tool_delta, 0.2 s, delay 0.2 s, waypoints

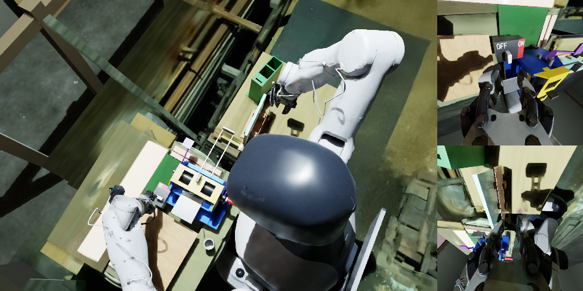R 259 1112 525, 0 100 6, 90 2 -43, 25. L -257 1148 148, 17 94 30, 43 -34 83, 31. Camera 1337, 0 95 31, 100 0 0

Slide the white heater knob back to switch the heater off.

R500499500499500500501 L502502479500500501499
